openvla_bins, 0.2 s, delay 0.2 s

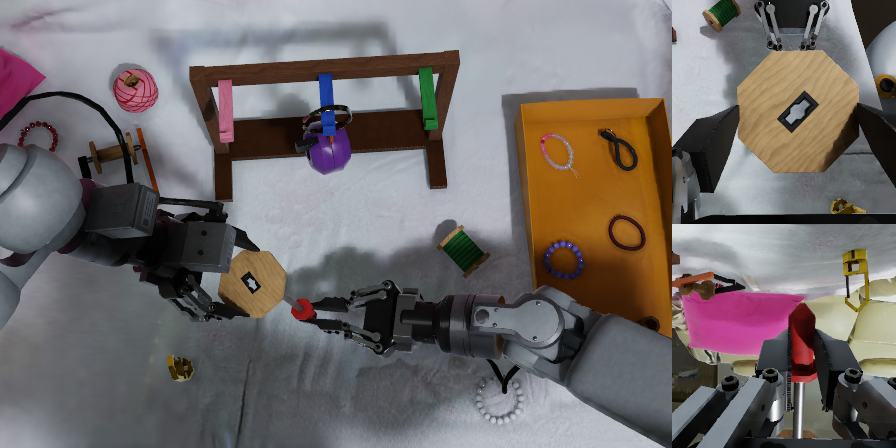R -35 113 1153, -94 -3 35, -15 94 -29, 16. L -97 65 1027, 63 31 71, -13 94 -30, 76. Camera 1229, 0 -32 -95

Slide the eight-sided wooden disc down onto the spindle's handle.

128 128 128 128 128 128 0 132 129 130 128 128 128 90
